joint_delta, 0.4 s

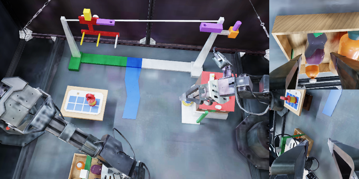R joints -12 -33 41 7 31 60, 53 -121 241, 9 76 -64, 28 -64 -71, 32. L joints -20 31 0 -9 84 -17, -162 140 35, 1 45 -89, -100 3 0, 46. Camera -230 25 838, 44 2 -90, 9 -100 2

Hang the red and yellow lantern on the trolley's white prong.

L513490375505623486499
